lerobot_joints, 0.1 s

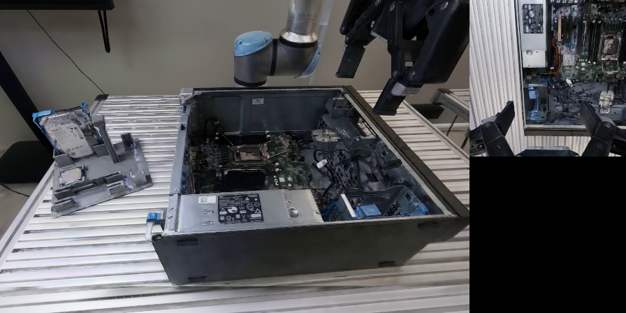R joints 82 -86 85 -92 -93 -98, 547 40 333, 2 -5 -100, -100 1 -2, 88. Camera 788 -135 469, -72 8 -69, 9 100 2
{"j1.pos": 81.6, "j2.pos": -86.0, "j3.pos": 85.0, "j4.pos": -91.6, "j5.pos": -92.9, "j6.pos": -98.2, "grip.pos": 100}

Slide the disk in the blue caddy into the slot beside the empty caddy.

{"j1.pos": 68.8, "j2.pos": -93.0, "j3.pos": 92.0, "j4.pos": -91.7, "j5.pos": -91.7, "j6.pos": -114.9, "grip.pos": 100}
